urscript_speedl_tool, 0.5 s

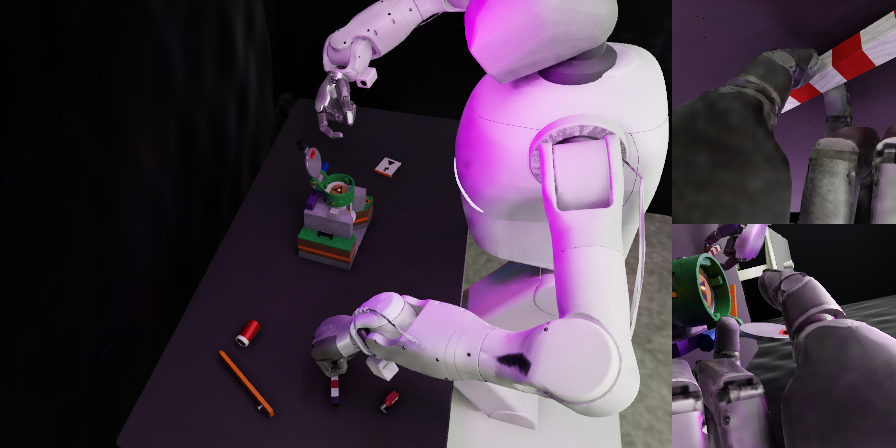R 19 748 1021, 41 18 -90, 52 -85 6, 29, tips -49 -75 200, -46 -111 199, -28 -77 98, -6 -78 91, 12 -85 82. L -6 972 543, -2 100 -1, -100 -2 -4, 12, tips -43 86 192, -43 106 193, -26 79 99, -6 81 93, 13 87 83. Camera 994, 0 72 69, 100 0 0

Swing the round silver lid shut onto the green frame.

speedl(in_tool([0.000, 0.000, 0.000, 0.00, 0.00, 0.00]), a=5) # right
rq_move(172) # right
set_thumb([0.000, 0.000, 0.000]) # right
set_index([0.000, 0.000, 0.000]) # right
set_middle([0.000, 0.000, 0.000]) # right
set_ring([0.000, 0.000, 0.000]) # right
set_little([0.000, 0.000, 0.000]) # right
speedl(in_tool([0.000, 0.001, 0.020, 0.00, 0.01, 0.00]), a=5) # left
rq_move(199) # left
set_thumb([0.000, 0.000, 0.000]) # left
set_index([0.000, 0.000, 0.000]) # left
set_middle([0.000, 0.000, 0.000]) # left
set_ring([0.000, 0.000, 0.000]) # left
set_little([0.000, 0.000, 0.000]) # left
